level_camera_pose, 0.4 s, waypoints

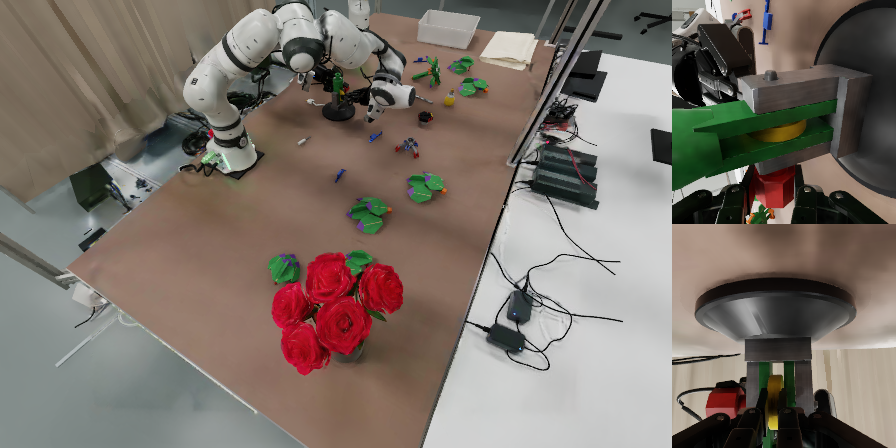R 14 776 1302, -74 33 59, -62 0 -78, 12. L 17 771 1363, 86 42 -29, -35 90 26, 33. Camera 866, -2 80 60, 100 3 0
R503694575426533559438500422012 L504693591586542471465590526033

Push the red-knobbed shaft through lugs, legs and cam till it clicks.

R504694576426533559438500422028 L504693591586542471464590525048
